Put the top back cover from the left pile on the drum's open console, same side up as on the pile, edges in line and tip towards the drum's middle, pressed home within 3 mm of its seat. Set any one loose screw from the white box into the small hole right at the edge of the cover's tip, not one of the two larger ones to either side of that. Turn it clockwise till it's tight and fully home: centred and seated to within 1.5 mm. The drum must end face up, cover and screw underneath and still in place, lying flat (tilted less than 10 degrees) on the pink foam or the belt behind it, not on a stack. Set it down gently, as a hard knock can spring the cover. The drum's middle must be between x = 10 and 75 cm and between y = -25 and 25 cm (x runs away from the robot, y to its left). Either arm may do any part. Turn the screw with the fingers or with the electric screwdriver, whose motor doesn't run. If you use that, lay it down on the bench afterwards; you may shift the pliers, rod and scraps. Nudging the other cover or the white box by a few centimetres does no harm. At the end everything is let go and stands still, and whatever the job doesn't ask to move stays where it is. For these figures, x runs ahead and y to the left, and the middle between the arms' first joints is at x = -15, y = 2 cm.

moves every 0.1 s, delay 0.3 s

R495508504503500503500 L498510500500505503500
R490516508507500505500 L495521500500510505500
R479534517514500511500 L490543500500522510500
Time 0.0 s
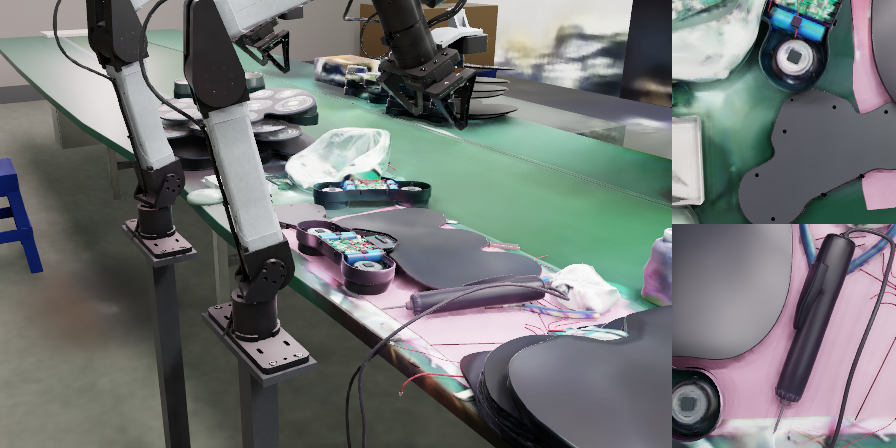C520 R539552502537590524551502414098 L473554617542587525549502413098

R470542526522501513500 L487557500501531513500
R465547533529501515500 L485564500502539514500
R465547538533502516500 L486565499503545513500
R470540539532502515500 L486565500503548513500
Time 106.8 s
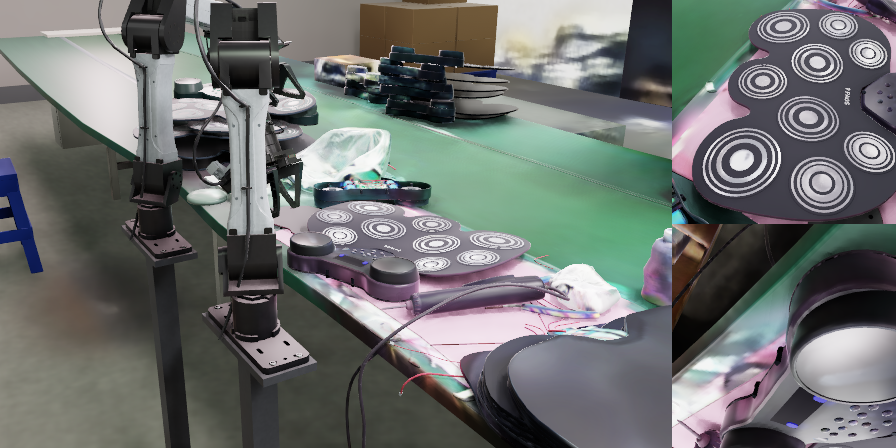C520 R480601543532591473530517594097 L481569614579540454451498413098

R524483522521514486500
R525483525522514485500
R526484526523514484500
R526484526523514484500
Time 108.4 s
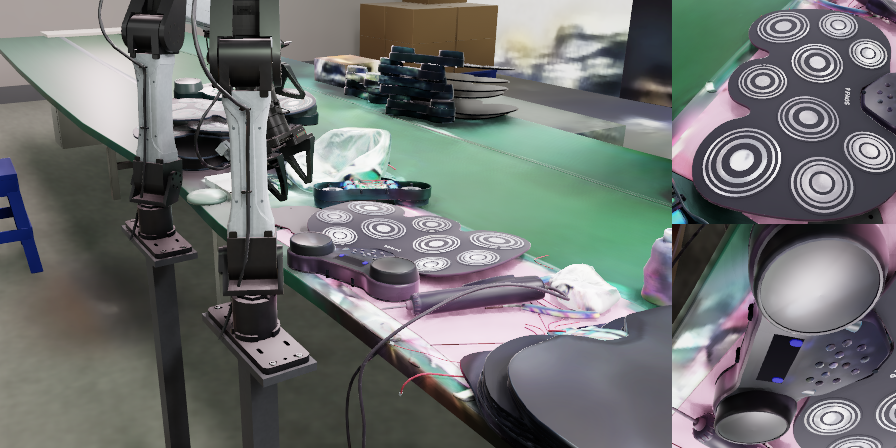C520 R485593545537592485540499592097 L481569614579540454451498413098

R499502498
R499502498
R499502498
R499502498
R499502498
R499502498
R499502498
R499501499
R499502498
R499501498
R499501499
R499501499
R499501499
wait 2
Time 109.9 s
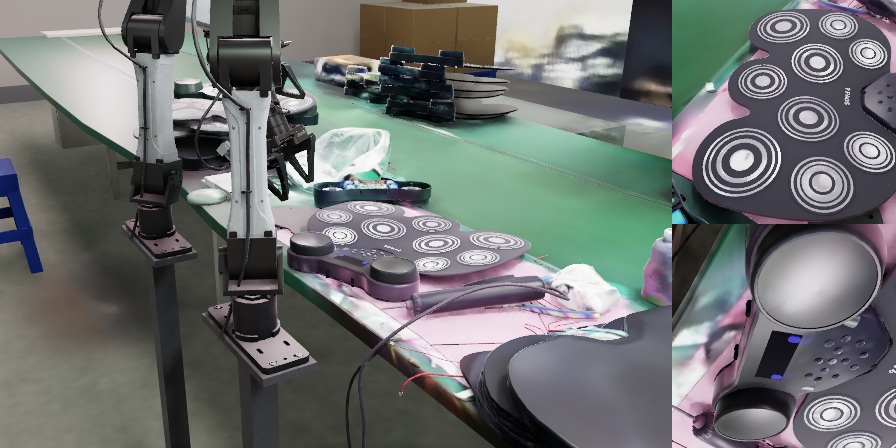C520 R485593545537591484540499592097 L481569614579540454451498413098

hold
hold
hold
hold
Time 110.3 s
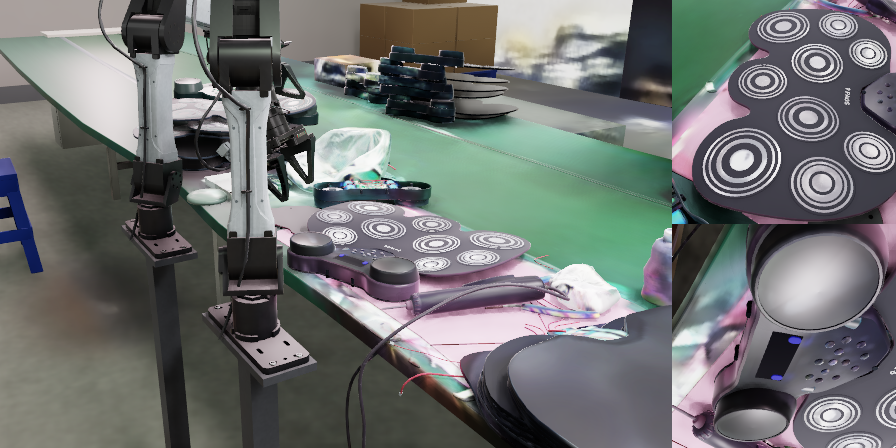C520 R485594545537591484540500592097 L481569614579540454451498413098

done
